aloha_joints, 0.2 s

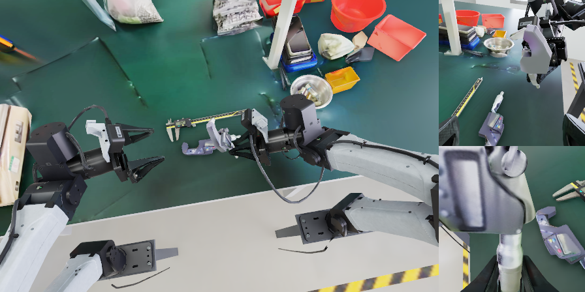R joints 26 75 29 10 -51 -11, 221 -56 128, 11 92 -37, 92 -23 -30, 18. L joints -4 57 32 -5 68 24, 229 136 214, 25 -95 -19, -96 -27 9, 78. Camera -4 5 700, 39 -4 -92, -16 -99 -3
[-0.078, 0.998, 0.551, -0.089, 1.181, 0.414, 0.79, 0.455, 1.315, 0.505, 0.182, -0.893, -0.186, 0.19]

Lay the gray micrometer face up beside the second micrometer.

[0.028, 0.865, 0.664, -0.434, 0.936, 0.403, 0.80, 0.532, 1.276, 0.689, -0.214, -0.654, -0.381, 0.00]
